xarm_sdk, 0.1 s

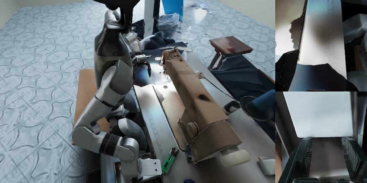R 11 -345 -24, 17 -1 -99, -19 -98 -3, 37. L 130 70 86, 2 -78 -62, -100 -4 1, 82. Camera -14 -414 587, 15 61 -78, 97 -24 0
right.set_servo_cartesian([11.3, -345.4, -24.4, -178.5, -9.4, -11.0])
right.set_gripper_position(379)
left.set_servo_cartesian([130.4, 70.4, 86.1, 179.3, -51.6, -87.4])
left.set_gripper_position(846)

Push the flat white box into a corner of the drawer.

right.set_servo_cartesian([16.7, -346.8, -24.4, -179.0, -9.8, -10.3])
right.set_gripper_position(374)
left.set_servo_cartesian([130.4, 70.3, 86.1, 179.4, -51.6, -87.4])
left.set_gripper_position(850)
